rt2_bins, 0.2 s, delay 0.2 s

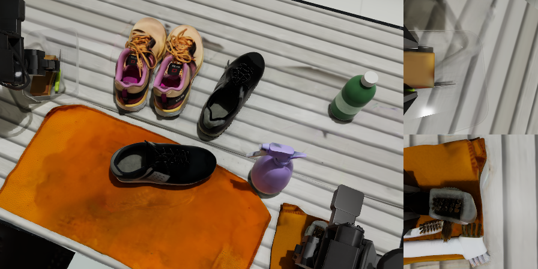R 249 -186 24, 0 0 -100, -6 -100 0, 25. L 471 534 37, 40 14 -90, 32 -95 -1, 54. Camera 163 16 826, 32 11 -94, 33 -94 0

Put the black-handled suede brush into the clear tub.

0 128 128 133 128 128 128 255 128 128 137 128 128 128 125
